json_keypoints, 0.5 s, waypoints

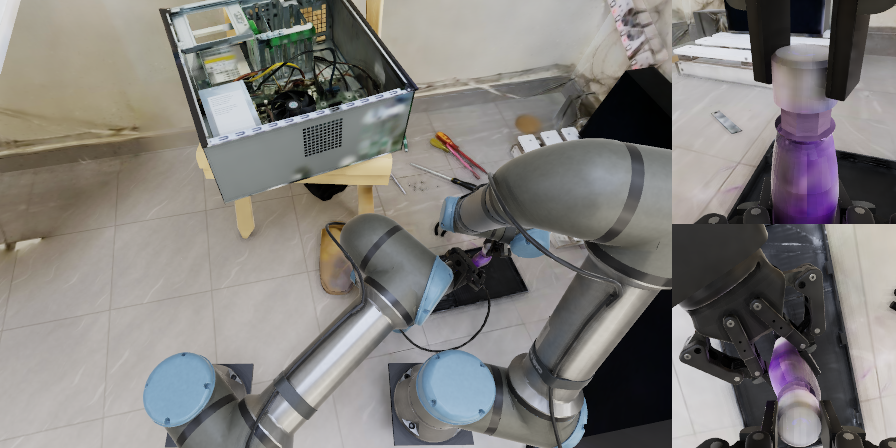R 401 -463 188, 0 0 -100, 100 0 0, 30. L 399 -462 97, 48 -79 -38, -85 -52 0, 37. Camera -113 -17 1182, 51 -2 -86, -1 -100 2
{"right": {"points": [401.1, -463.0, 307.8, 375.6, -463.3, 187.9, 425.6, -463.1, 187.7]}, "left": {"points": [341.4, -367.4, 142.0, 374.9, -477.2, 97.1, 423.5, -447.6, 97.0]}}

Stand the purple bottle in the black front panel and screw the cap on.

{"right": {"points": [401.1, -463.0, 301.7, 390.3, -463.2, 181.7, 410.8, -463.2, 181.6]}, "left": {"points": [341.5, -367.3, 141.9, 390.9, -467.5, 97.0, 408.0, -457.1, 96.9]}}
